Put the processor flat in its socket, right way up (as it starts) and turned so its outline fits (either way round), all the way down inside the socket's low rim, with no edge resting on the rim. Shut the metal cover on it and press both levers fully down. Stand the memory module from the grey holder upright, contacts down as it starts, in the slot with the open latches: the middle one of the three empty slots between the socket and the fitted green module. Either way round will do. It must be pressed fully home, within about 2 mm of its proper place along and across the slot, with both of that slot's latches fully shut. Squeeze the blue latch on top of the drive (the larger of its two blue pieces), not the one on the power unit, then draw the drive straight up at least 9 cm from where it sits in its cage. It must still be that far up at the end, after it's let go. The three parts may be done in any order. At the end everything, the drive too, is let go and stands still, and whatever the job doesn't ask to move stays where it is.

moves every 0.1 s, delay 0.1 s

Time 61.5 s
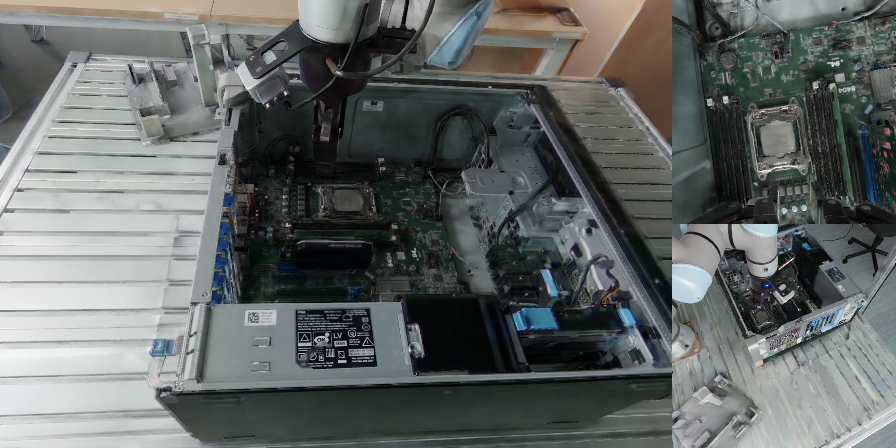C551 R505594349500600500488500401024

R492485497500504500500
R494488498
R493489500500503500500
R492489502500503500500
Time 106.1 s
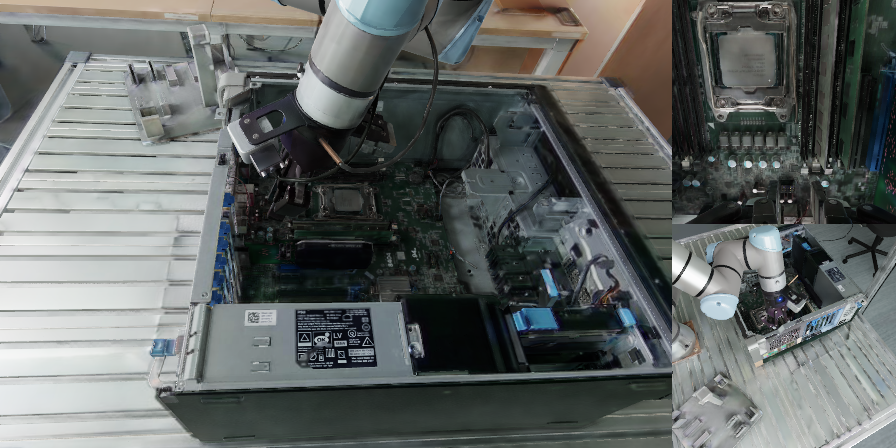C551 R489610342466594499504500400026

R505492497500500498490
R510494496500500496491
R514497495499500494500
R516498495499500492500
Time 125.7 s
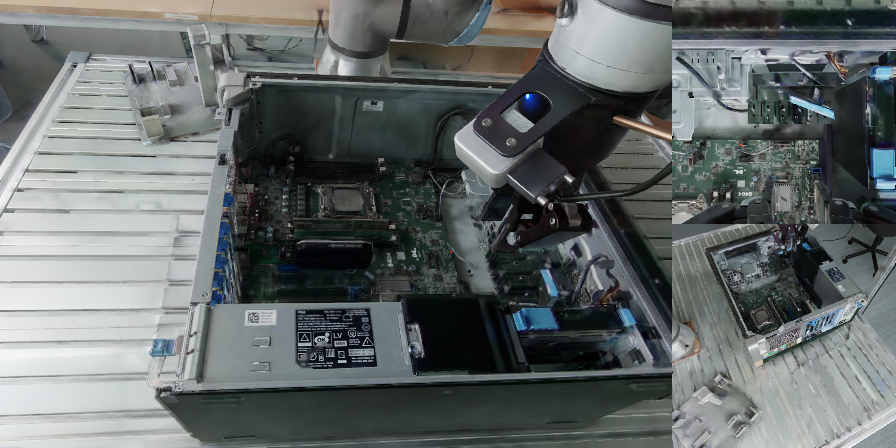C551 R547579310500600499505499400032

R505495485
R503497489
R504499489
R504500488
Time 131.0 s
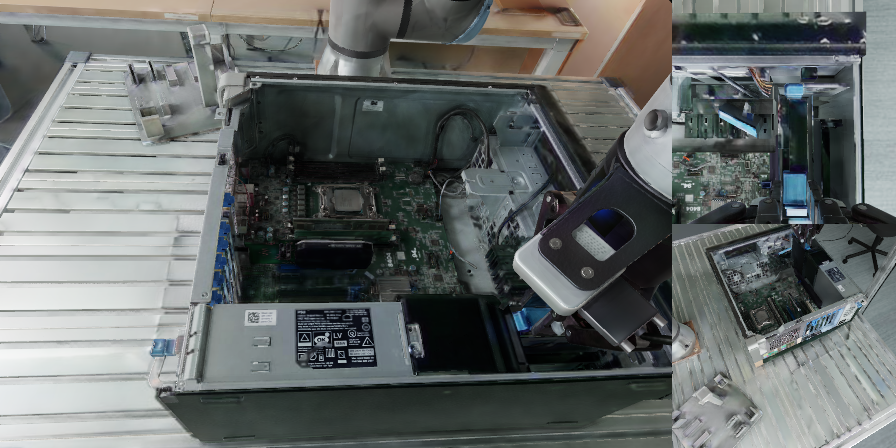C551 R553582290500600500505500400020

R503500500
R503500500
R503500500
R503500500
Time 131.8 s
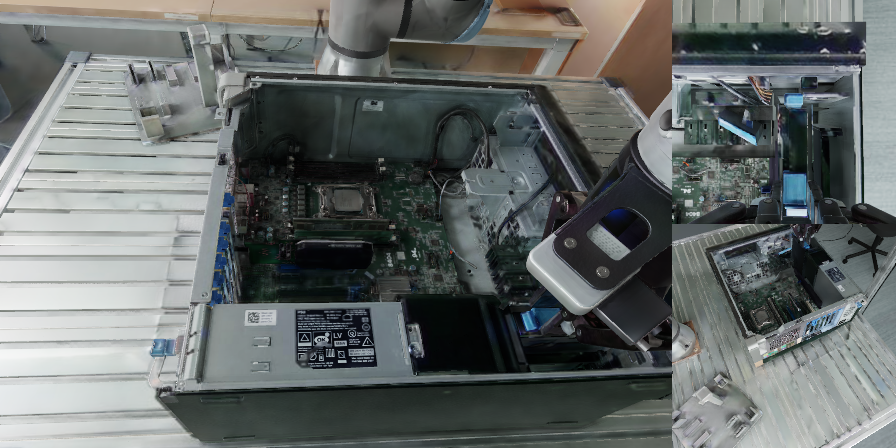C551 R555582290500600499505499400020

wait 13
R502494500
R502488500
R502483500
R501481500
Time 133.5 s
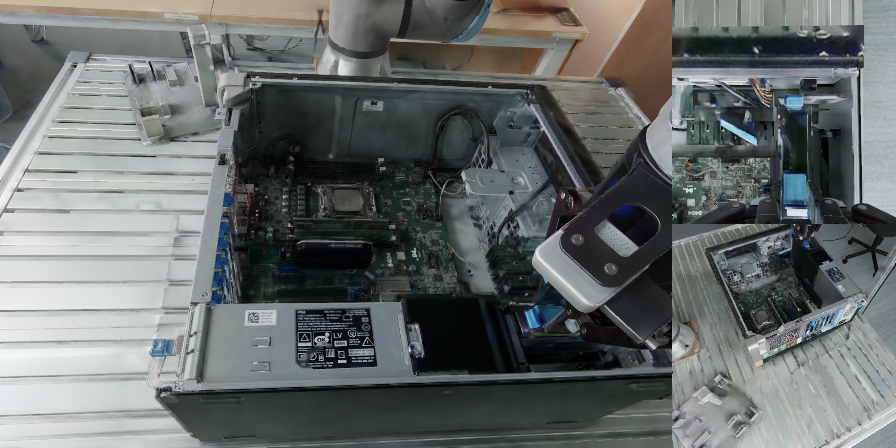C551 R556580290500600500504500400020

R501481500
R501481500
R501481500
R501481500
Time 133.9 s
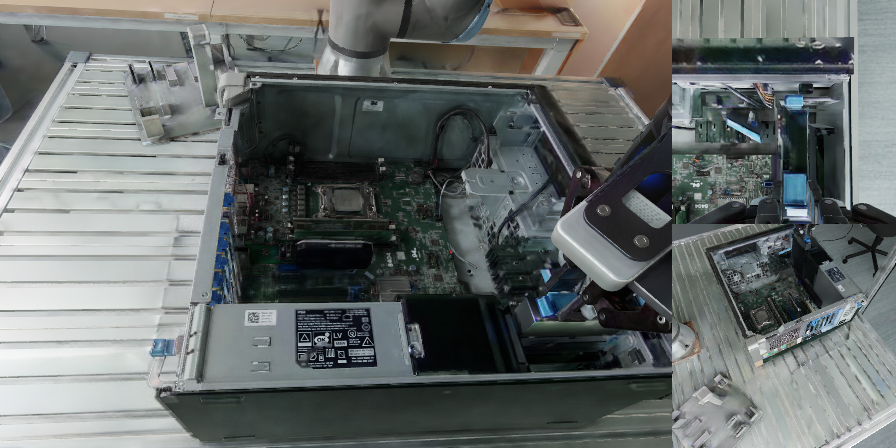C551 R556574290500600500504500400020

R501480500
R501480500
R501481500
R501482500
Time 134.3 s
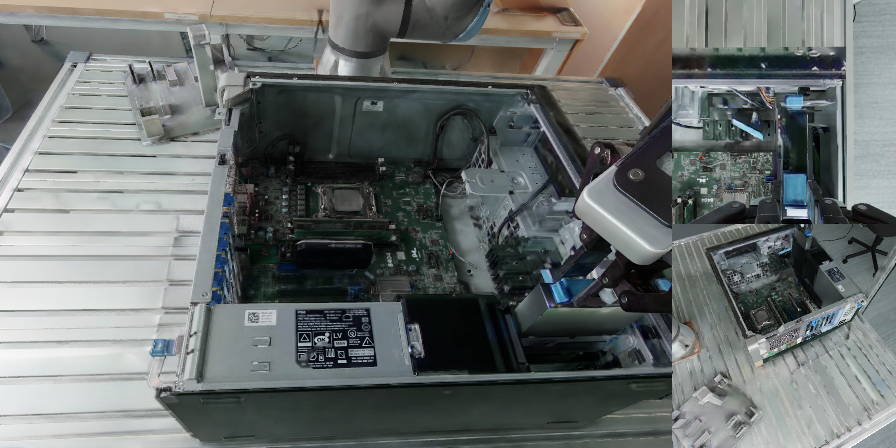C551 R556568290500600500504500400020

R501482500
R501481500
R501480500
R500480500
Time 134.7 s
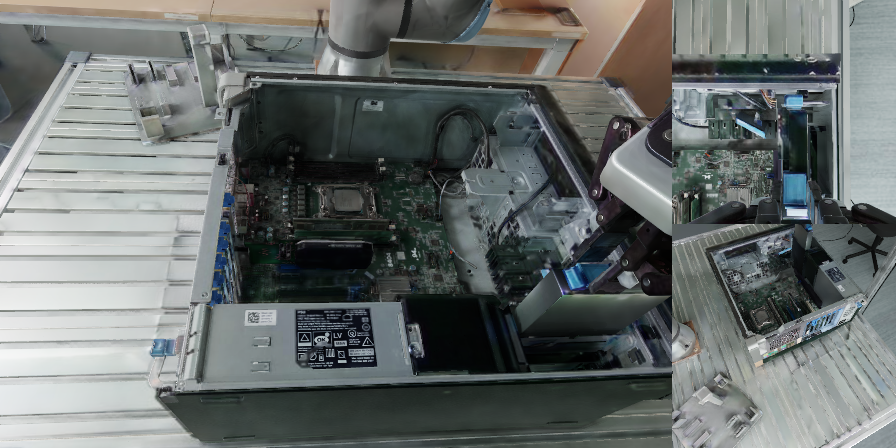C551 R556562290500600500504500400020

R500480500
R500480500
R500486500
R500492500
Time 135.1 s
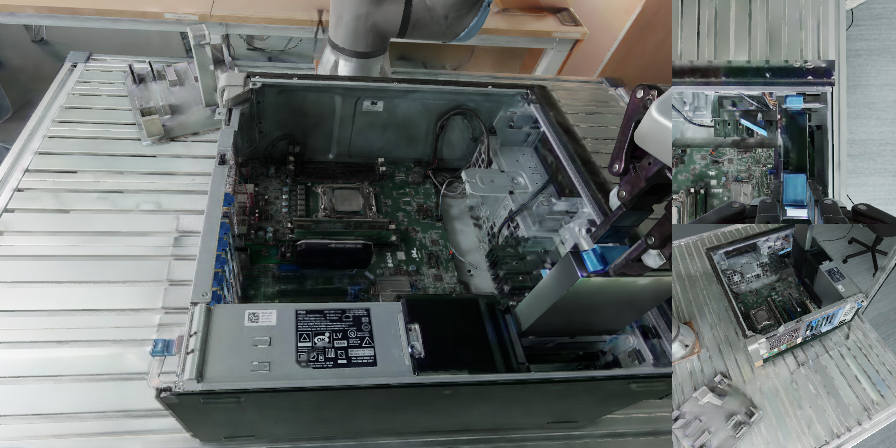C551 R556556290500600500505500400020

R500497500
R500497500
R500497500
R500497500
R500497500
R500497500
R500497500
R500497500
R500497500
R500497500
R500497500
R500497500
R500497500500500500525
R500497500500500500525
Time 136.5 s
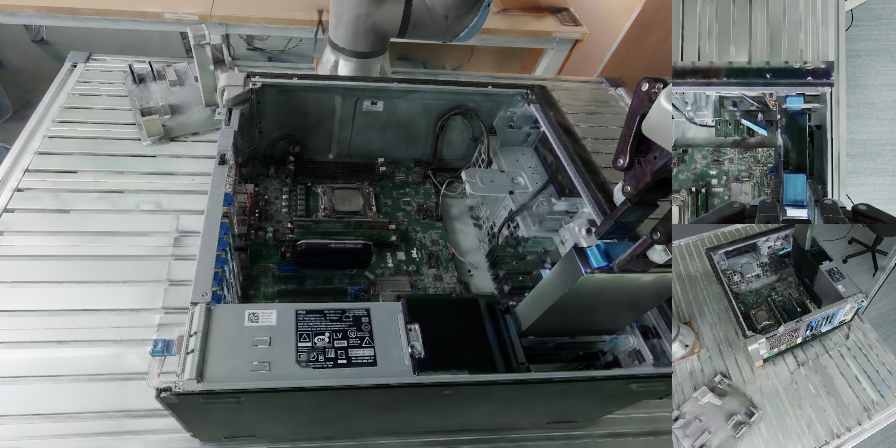C551 R556556290500600500505500400020

R500497500500500500525
R500498500500500500516
R500498500500500500505
hold
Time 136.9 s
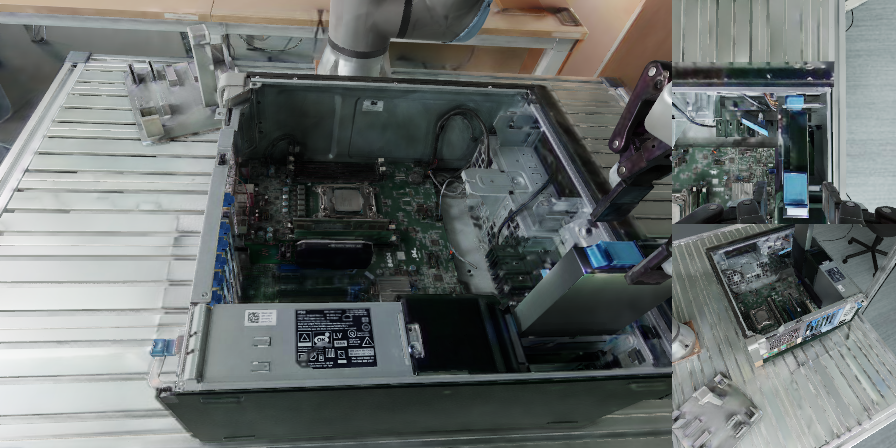C551 R556556291500600500505500400045

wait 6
R500494500
R500488500
R500488500
R500488500
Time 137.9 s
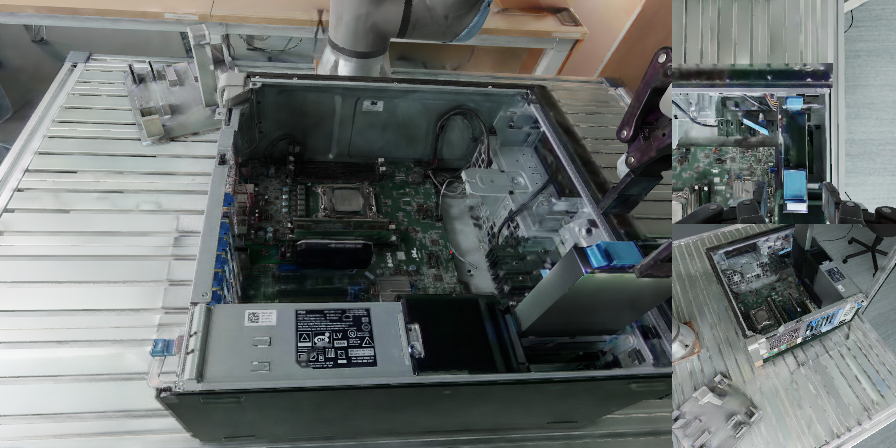C551 R556552290500600500505500400045

R500487500
R500484499
R500486500
R500492500
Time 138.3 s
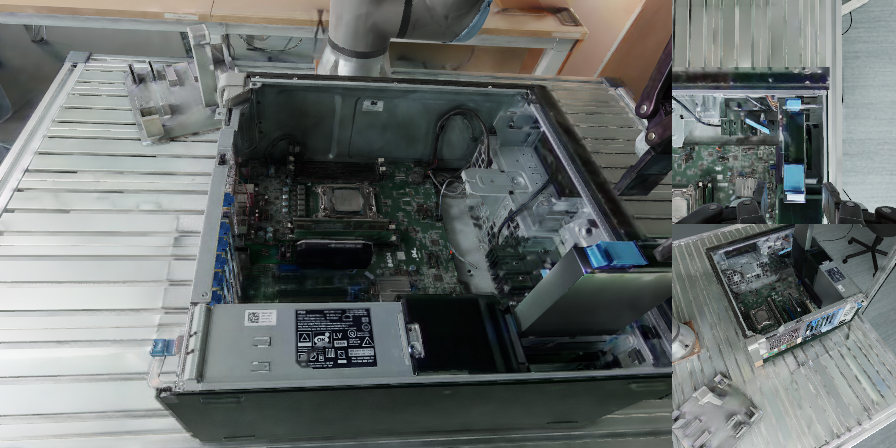C551 R556547290500600500505500400045

R500498500
hold
hold
hold
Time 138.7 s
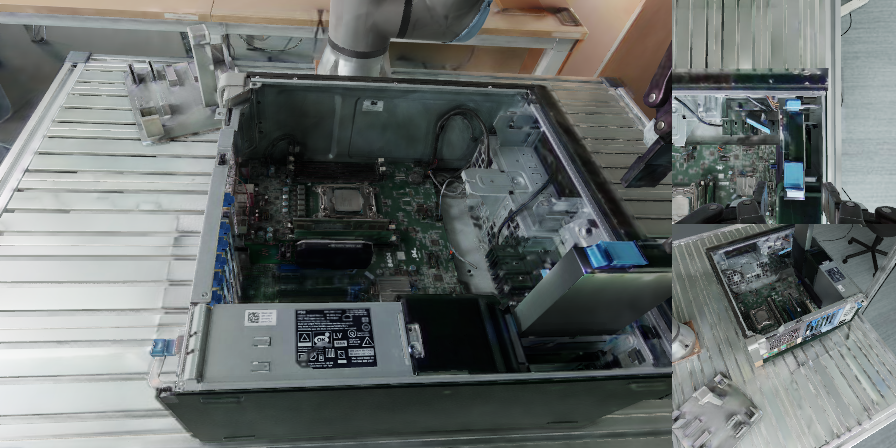C551 R556547290500600500505500400045

hold
hold
hold
hold
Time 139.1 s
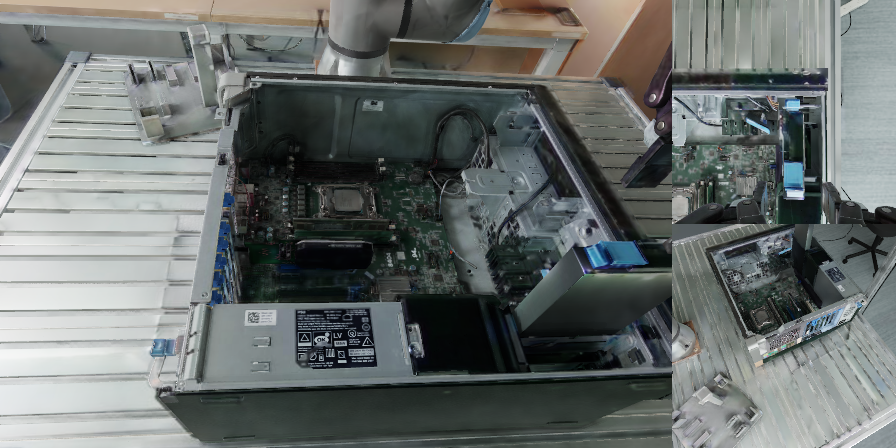C551 R556547290500600500505500400045

hold
hold
hold
hold
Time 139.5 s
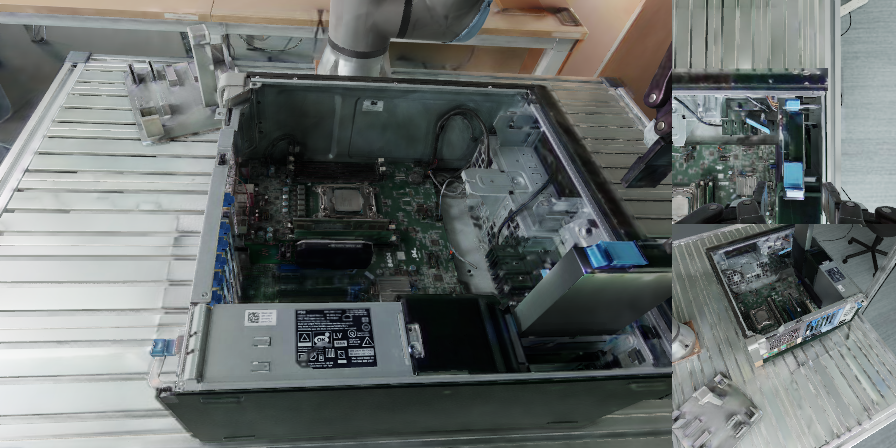C551 R556547290500600500505500400045

hold
hold
hold
hold
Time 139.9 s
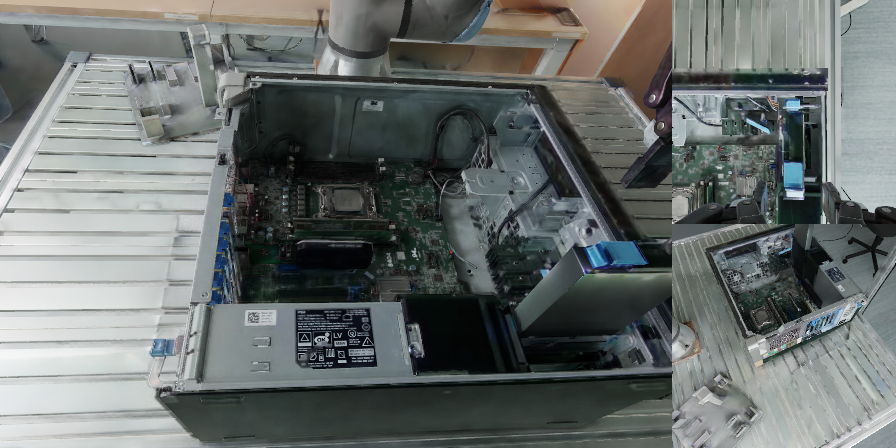C551 R556547290500600500505500400045

done
